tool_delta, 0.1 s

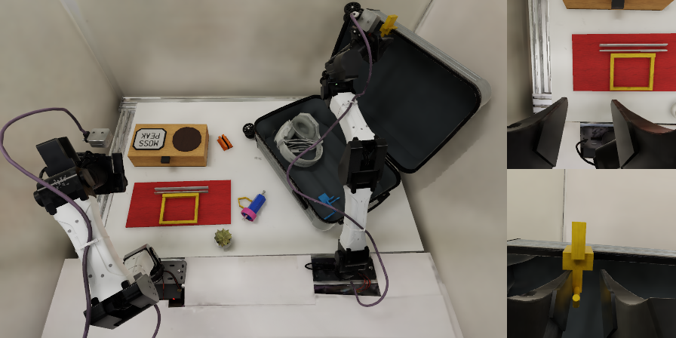R 396 491 755, 78 -39 49, 51 -8 -86, 29. L -371 672 364, -4 74 67, 100 1 5, 51. Camera 950, 1 86 52, 100 -2 0

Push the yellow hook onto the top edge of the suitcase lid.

R498493492501499501502 L500500500500500500501
